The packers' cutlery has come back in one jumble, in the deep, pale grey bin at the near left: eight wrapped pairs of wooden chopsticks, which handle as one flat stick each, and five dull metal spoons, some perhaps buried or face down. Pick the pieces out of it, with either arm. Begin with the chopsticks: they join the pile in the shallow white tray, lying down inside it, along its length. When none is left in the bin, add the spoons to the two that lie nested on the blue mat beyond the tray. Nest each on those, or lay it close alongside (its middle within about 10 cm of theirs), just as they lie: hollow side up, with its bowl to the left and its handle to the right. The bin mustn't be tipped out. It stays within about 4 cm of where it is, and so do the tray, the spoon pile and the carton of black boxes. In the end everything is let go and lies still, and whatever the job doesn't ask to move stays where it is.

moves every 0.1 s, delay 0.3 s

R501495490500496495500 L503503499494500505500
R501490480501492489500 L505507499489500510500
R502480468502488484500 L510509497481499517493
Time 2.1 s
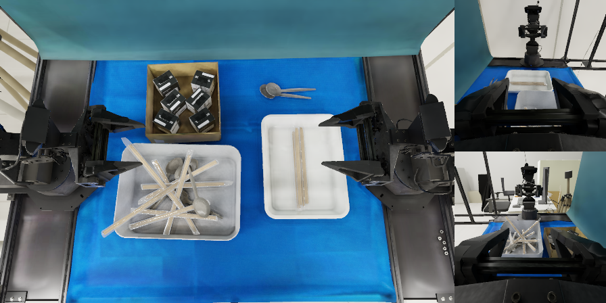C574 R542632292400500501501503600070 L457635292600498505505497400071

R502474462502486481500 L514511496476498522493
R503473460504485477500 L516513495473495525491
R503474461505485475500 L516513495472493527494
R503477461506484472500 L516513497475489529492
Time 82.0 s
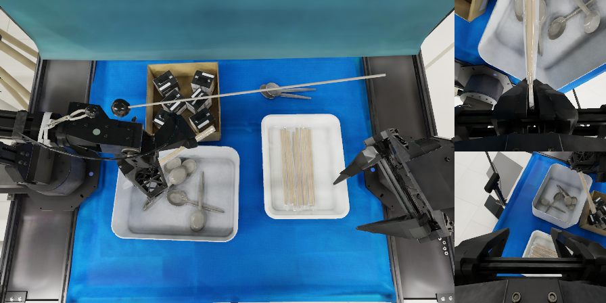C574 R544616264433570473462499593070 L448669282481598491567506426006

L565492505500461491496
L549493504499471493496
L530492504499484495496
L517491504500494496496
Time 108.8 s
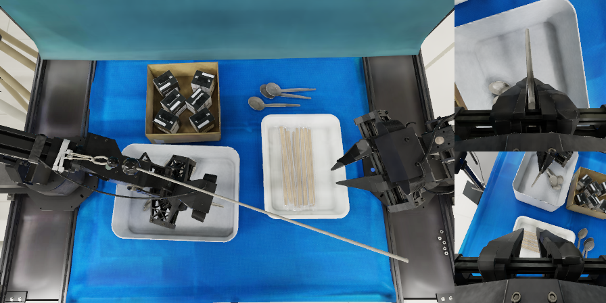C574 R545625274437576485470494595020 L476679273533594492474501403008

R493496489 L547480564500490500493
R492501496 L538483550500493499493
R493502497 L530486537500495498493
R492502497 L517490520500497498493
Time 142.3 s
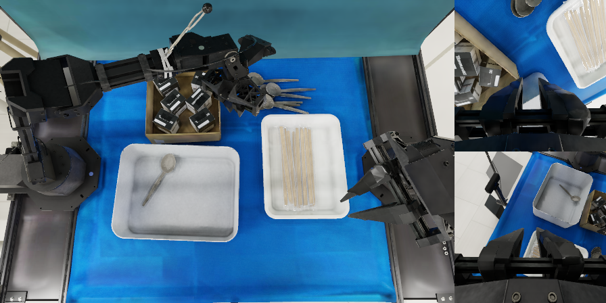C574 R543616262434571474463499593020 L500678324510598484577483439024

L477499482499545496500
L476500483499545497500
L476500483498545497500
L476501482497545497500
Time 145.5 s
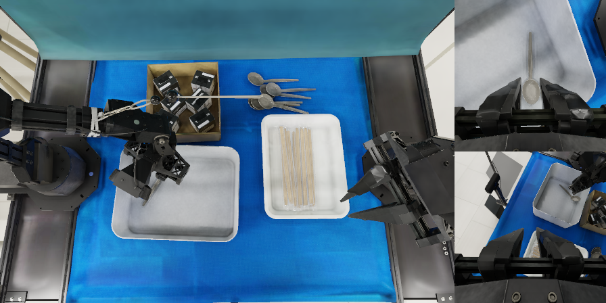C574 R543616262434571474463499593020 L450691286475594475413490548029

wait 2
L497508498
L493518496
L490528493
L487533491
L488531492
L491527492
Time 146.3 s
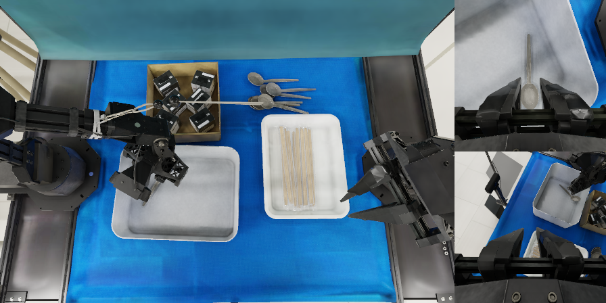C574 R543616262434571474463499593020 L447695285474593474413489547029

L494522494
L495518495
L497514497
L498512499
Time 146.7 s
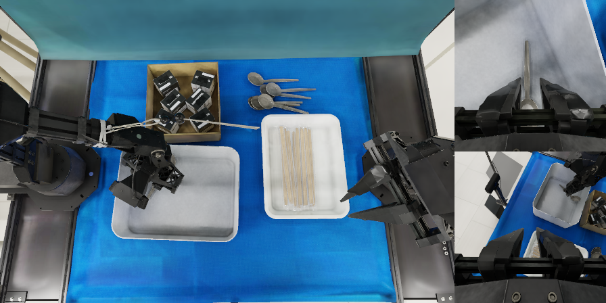C574 R543616262434571474463499593020 L444705283474593474413489547029

L499507500500501500487
L499504500500501500487
L498504500500501501493
L498504502
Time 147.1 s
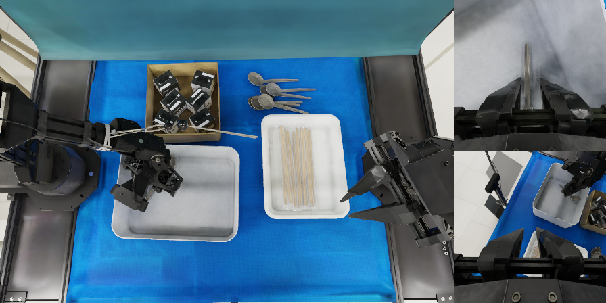C574 R543616262434571474463499593020 L443709281475593474413490547026

L497504501
L497504501
L496504501500501501483
L497504501500501501483
L497503502501501501493
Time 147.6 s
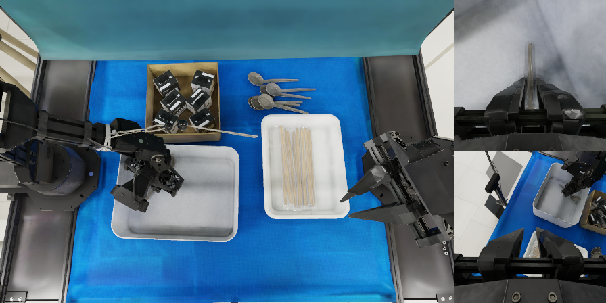C574 R543616262434571474463499593020 L444709281476593474412491547017

L497503502501501501493
L498503502501501501493
L500493501
L501483501
L502467501
L507452500
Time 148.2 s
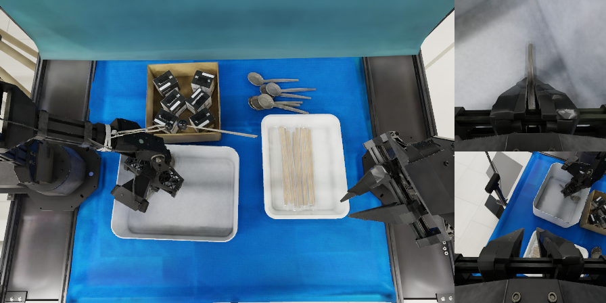C574 R543616262434571474463499593020 L444709281476593473413491548008

L507436500
L507426500500499497493
L516424506501494496493
L524428513502488496493
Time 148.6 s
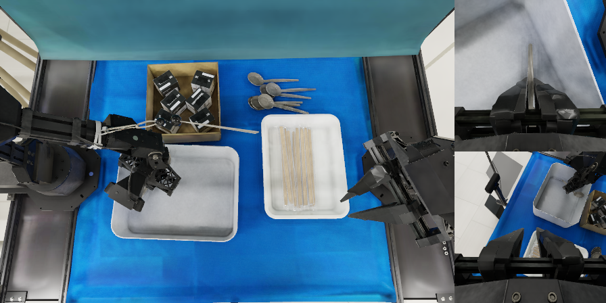C574 R543616262434571474463499593020 L442699281471592474414487549008

L542448527504475491493
L556464537505464487493
L565475544505460485493
L569480546504461486493
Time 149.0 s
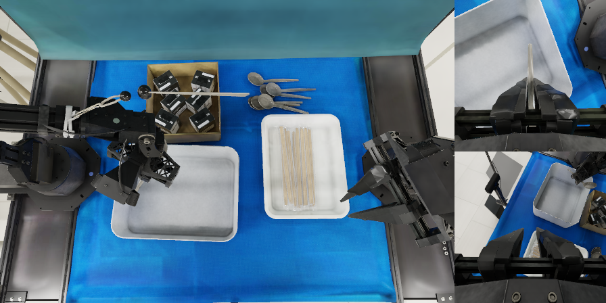C574 R543616262434571474463499593020 L447676283475593473409487540008

L570482546503463486493
L570482546502464486493
L568481545501466485493
L568480545500467485493
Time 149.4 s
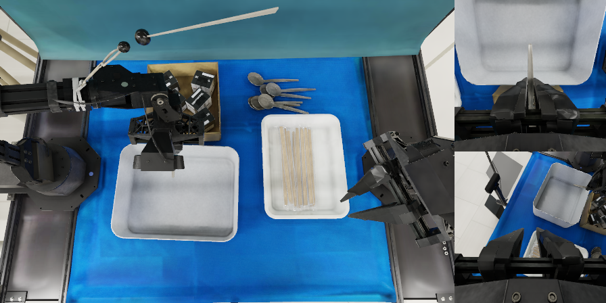C574 R543615262434571474463499593020 L468669298500597474400498494008

L554481537500474487493
L542481530500481488493
L526483517501490491493
L515485510501495494493
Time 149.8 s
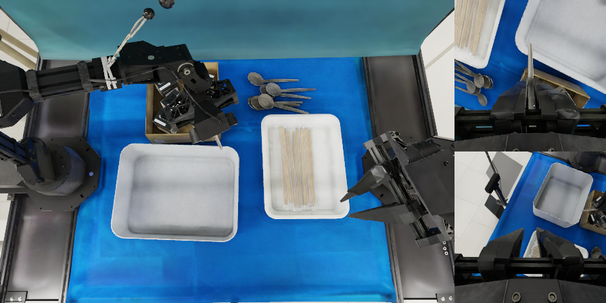C574 R543616262434571474463499593020 L487667311519596479410509458008

L509485506501497495493
L507485505501498495493
L506486505501498495493
L506486505501498496493
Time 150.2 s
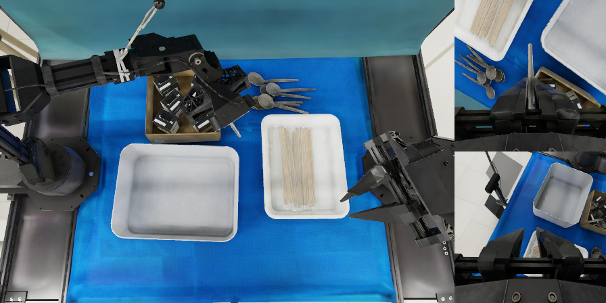C574 R543616262434571474463499593020 L496666318527594482418513445008

L505488504501498496493
L503491503500499497493
L501493502
L500494501
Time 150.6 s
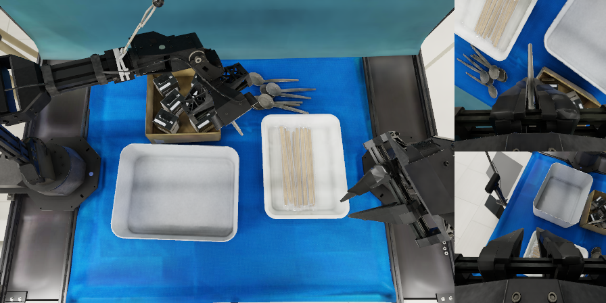C574 R543615262434571474463499593020 L497665318529594483418515444008

L500495500
L500497500
hold
hold
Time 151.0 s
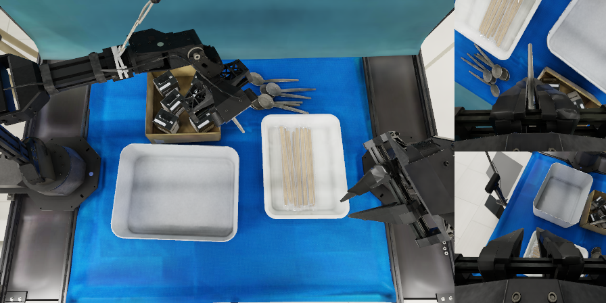C574 R543615262434571474463499593020 L498663319531594483419517443008

hold
L507504510500494500493
L515507519499487500493
L528516538497476499493
L537524551495468499493
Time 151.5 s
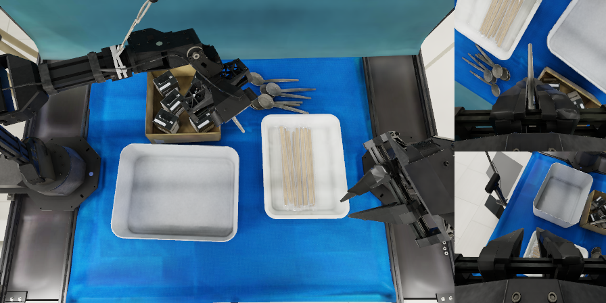C574 R543615262434571474463499593020 L498662319532593483420517443008

L543527559494464497493
L544528561494464496493
L545529562494464494493
L546528561494465492493
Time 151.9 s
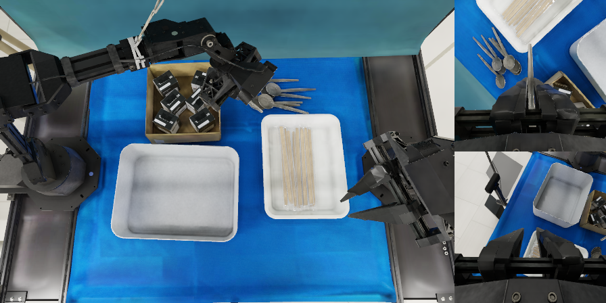C574 R543615262434571474463499593020 L508666332538592490442516420008

L545536555495469490493
L543544549496473490493
L535556531498485494493
L528564517500494497493
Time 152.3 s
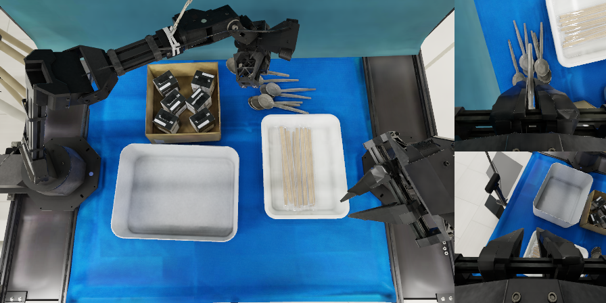C574 R543615262434571474463499593020 L523674354548588503485511402008

L519553507
L515540501
L512526500
L511521498
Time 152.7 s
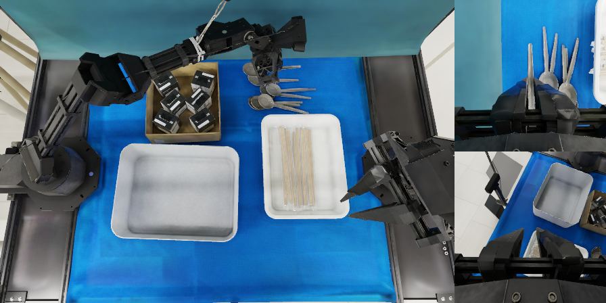C574 R543615262434571474463499593020 L533691366552585509504509400008

L508514496
L506505495
L505501494500501499514
L505500493500501499513
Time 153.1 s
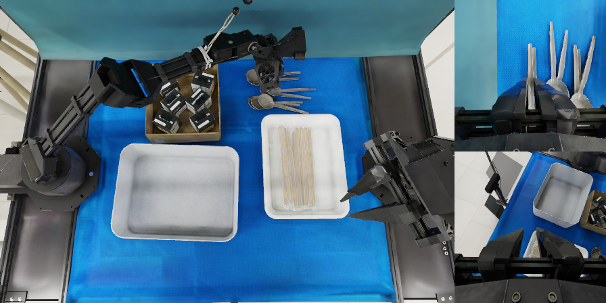C574 R543615262434571474463499593020 L537704368552585510505509401008

L504500495501501500510
L503501495
L504500495
L502502496
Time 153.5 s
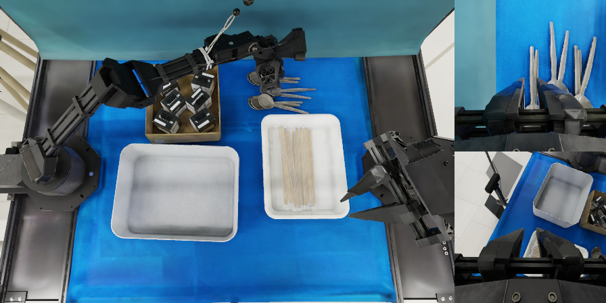C574 R543615262434571474463499593020 L537704368553584510505509401019

hold
L497489500
L495479500
L487462496
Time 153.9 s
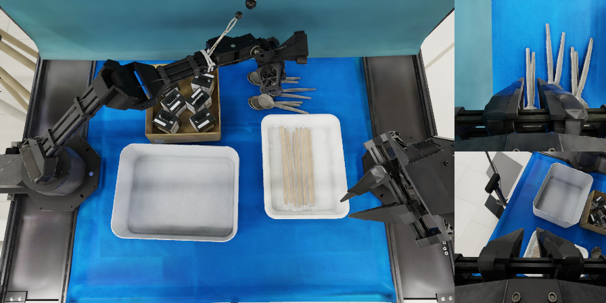C574 R543615262434571474463499593020 L538704366553584510504509401020

L481442493
L473434484500500498508
L467437476500500499508
L464444469500500499512
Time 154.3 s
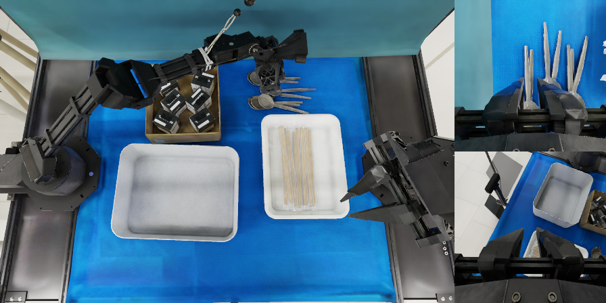C574 R543615262434571474463499593020 L536699365552585510504509400020

L464447464500500500508
L464452463500500500511
L466455463500501500508
L471467472500500500507
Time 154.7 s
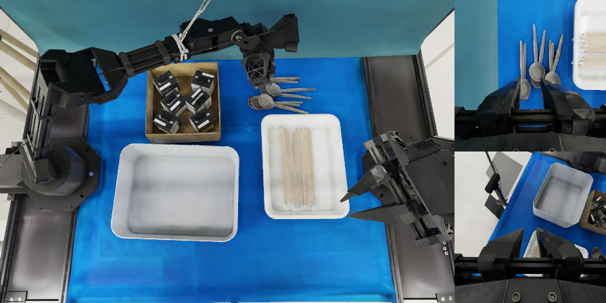C574 R543615262434571474463499593020 L526679357553584510505509400033

L477477479
L485490490
L491499495
L495502498
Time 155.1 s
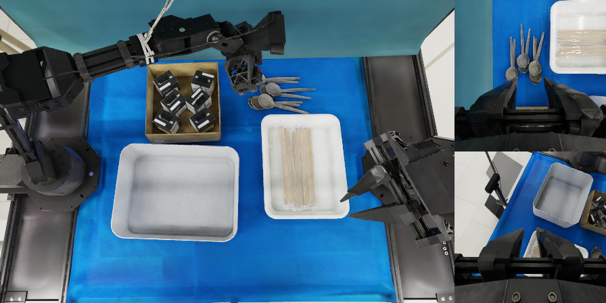C574 R543615262434571474463499593020 L516663346554583510504509401044

L495503499
L495503499
L495504499
L497501499
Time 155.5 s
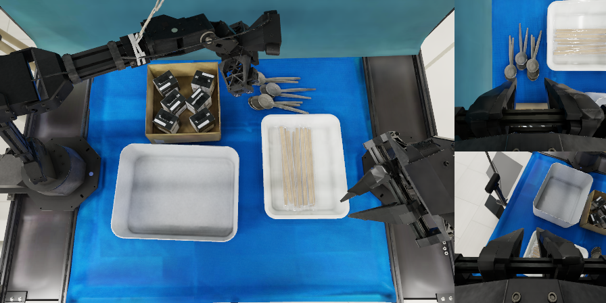C574 R543615262434571474463499593020 L515661344554583510504509401045

L498501499
hold
hold
hold
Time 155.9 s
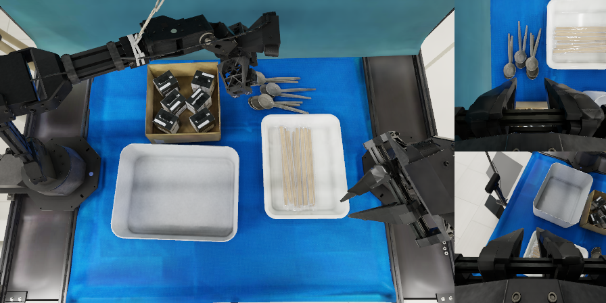C574 R543615262434571474463499593020 L514662344553584510504509401045

hold
hold
hold
hold
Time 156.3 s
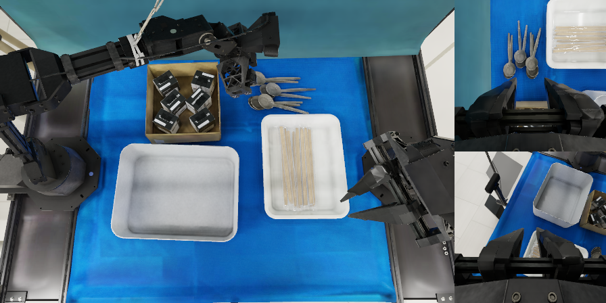C574 R543615262434571474463499593020 L513662344553584510504509401045

hold
hold
hold
hold
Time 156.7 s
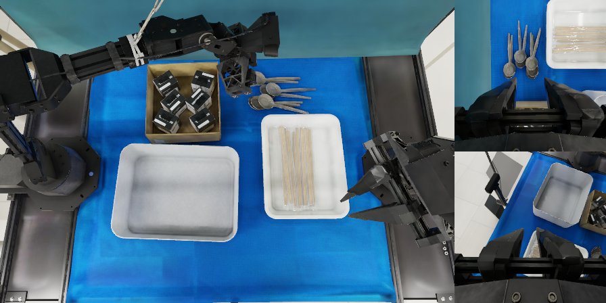C574 R543615262434571474463499593020 L513662344553584510504509401045

hold
hold
hold
hold
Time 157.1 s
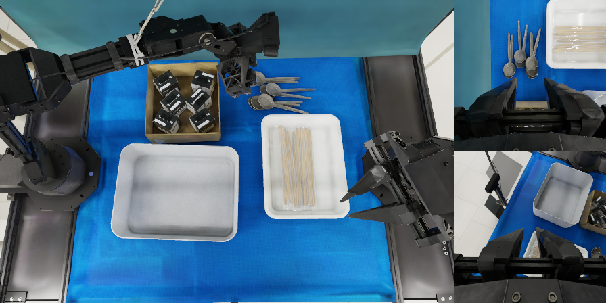C574 R543615262434571474463499593020 L513662344553584510504509400045

done
